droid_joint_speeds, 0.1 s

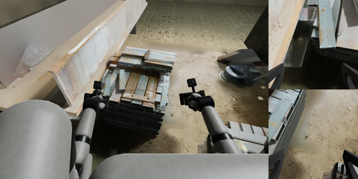R joints 5 14 0 -98 -1 41 -1, 597 -275 106, 74 -12 -66, 3 -98 21, 89. L joints 6 14 1 -97 1 41 1, 586 283 92, 72 14 -67, 1 -98 -19, 89. Torso joints 440. Base. Camera 64 61 717, 69 0 -72, 0 -100 0

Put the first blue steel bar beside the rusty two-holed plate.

[0.00, 0.00, 0.00, 0.00, 0.00, 0.00, 0.00, 0.01, 0.00, 0.00, 0.00, 0.00, 0.00, 0.00, 0.00, 0.01, 0.000, 0.051, -0.006, -0.02]
